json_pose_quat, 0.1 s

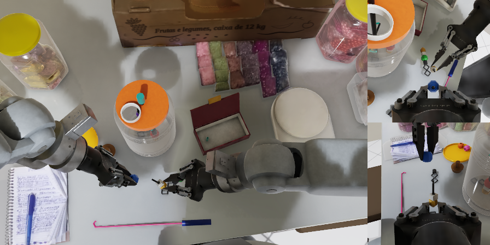R 253 70 82, 13 69 -71, 96 -28 -9, 17. L 268 143 149, -21 -48 -85, -86 -33 39, 22. Camera 100 53 980, 32 -6 -95, -17 -99 0
{"right": {"position": [0.253, 0.070, 0.082], "rotation": [0.263, -0.749, -0.541, -0.277], "gripper": 0.017}, "left": {"position": [0.268, 0.143, 0.149], "rotation": [0.267, 0.814, -0.515, 0.041], "gripper": 0.022}}

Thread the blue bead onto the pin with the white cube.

{"right": {"position": [0.251, 0.073, 0.081], "rotation": [0.259, -0.744, -0.551, -0.275], "gripper": 0.002}, "left": {"position": [0.264, 0.136, 0.148], "rotation": [0.272, 0.813, -0.513, 0.042], "gripper": 0.011}}
